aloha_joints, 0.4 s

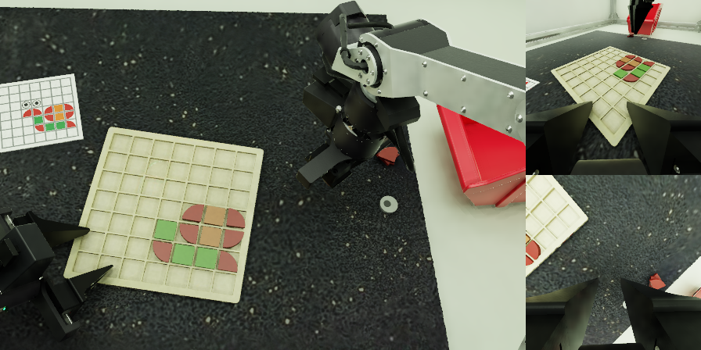R joints 19 110 73 -51 0 -18, 330 -177 47, 1 1 -100, 61 -79 0, 34. L joints -15 99 7 50 31 29, 239 133 14, 47 -66 -58, -83 -55 -5, 53. Camera 9 3 691, 44 -11 -89, -5 -99 10
[-0.259, 1.725, 0.126, 0.877, 0.535, 0.501, 0.61, 0.340, 1.925, 1.277, -0.882, -0.005, -0.319, 0.39]

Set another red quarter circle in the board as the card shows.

[-0.257, 1.746, 0.109, 0.804, 0.491, 0.508, 0.60, 0.166, 1.967, 1.350, -0.908, -0.008, -0.660, 0.39]
